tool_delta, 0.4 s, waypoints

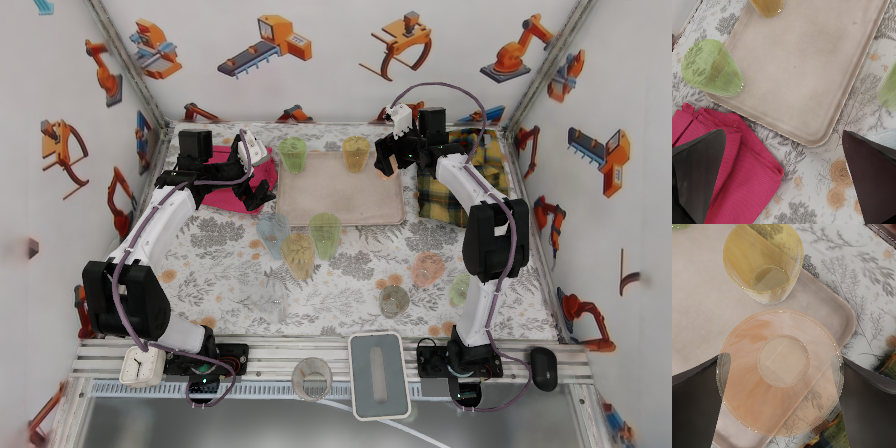R 150 807 655, -53 58 62, 76 0 65, 83. L -174 744 531, 73 48 48, 46 17 -87, 95. Camera 946, 0 88 48, 100 0 0

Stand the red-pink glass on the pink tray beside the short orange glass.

R509533533506496498458 L495559460478509515501
